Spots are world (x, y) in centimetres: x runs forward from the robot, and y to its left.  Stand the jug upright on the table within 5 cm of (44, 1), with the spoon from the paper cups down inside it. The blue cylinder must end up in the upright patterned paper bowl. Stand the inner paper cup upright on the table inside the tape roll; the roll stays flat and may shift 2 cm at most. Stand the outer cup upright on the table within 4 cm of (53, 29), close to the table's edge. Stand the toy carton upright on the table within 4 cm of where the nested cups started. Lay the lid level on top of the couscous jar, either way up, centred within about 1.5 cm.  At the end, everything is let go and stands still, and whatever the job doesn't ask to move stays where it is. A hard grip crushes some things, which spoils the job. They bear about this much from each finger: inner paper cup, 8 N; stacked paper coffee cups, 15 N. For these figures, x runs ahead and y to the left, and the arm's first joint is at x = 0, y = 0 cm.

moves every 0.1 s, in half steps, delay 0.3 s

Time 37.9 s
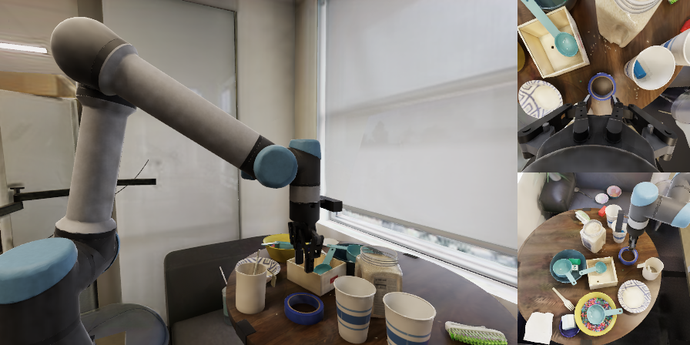C504 R524572402500600500533500406041

hold
R504490496500492498489
R507482495500486498489
R517462486500464500490
R526448478500450500500
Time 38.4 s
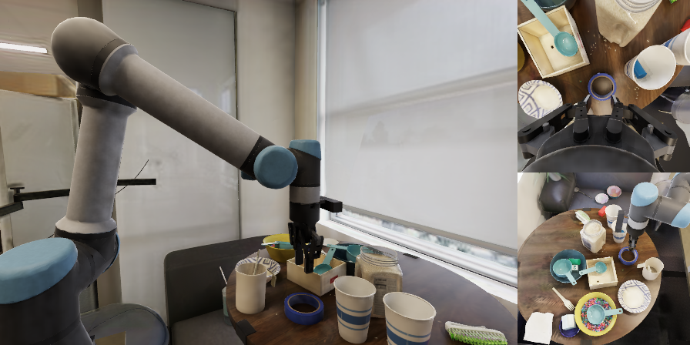C504 R524572402499600500533500406041

R546452458500432500500
R557466445500426498500
R571484428500418498500
R576490423500414500500
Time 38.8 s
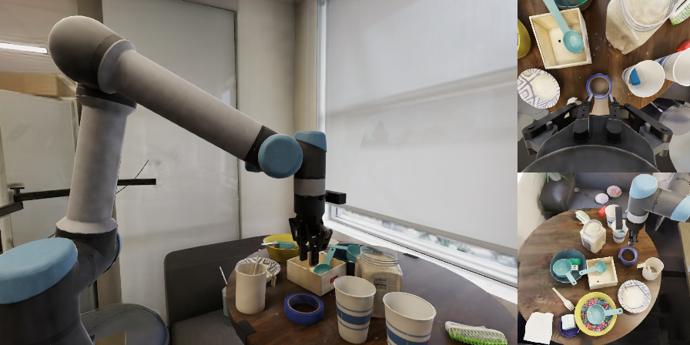C504 R528566399499600500554501416030

R573496427500422500500
R564498436498432500500
R545500454500454500500
R529500469500468500500
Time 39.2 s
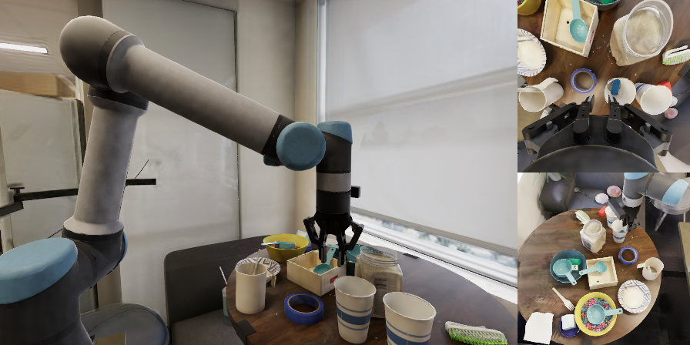C504 R540563387500600500588500452030

R513500485500486500500
R505500492500494500500
hold
hold
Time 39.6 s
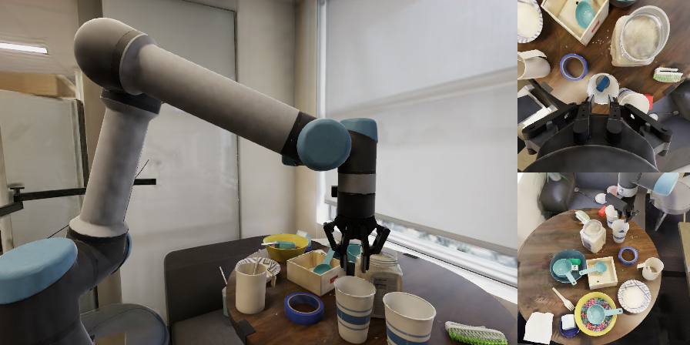C504 R548563380500600500598500479030

hold
hold
R501512506
R501524512
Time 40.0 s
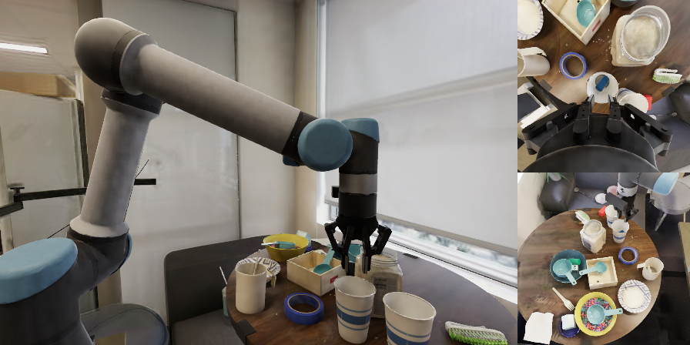C504 R548563379500600500598500480030

R500548518
R500560518
R499560514
R497548508
R496528504500500500511
R496514504500500500511
